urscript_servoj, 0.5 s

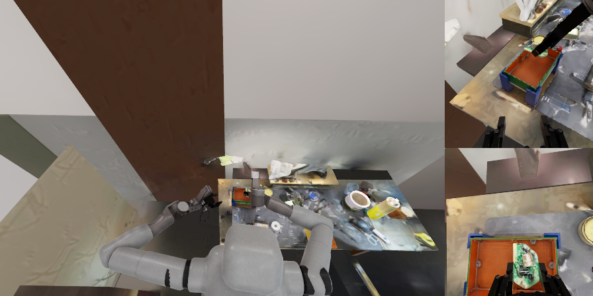R joints 61 35 -75 -106 124 18 -79, 475 -76 121, 51 7 -85, -5 -99 -12, 35. L joints -53 78 80 -120 -62 11 -12, 410 126 159, 48 -73 -50, -84 -55 0, 50. Camera -63 66 1197, 65 3 -76, 4 -100 -1
servoj([1.0645, 0.6026, -1.3141, -1.8514, 2.1665, 0.3079, -1.3786]) # right
rq_move(128) # right
servoj([-0.9319, 1.3579, 1.4021, -2.0970, -1.0852, 0.1907, -0.2059]) # left
rq_move(75) # left

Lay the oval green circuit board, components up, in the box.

servoj([1.1219, 0.5347, -1.4980, -1.7600, 2.1350, 0.2488, -1.3655]) # right
rq_move(255) # right
rq_move(74) # left
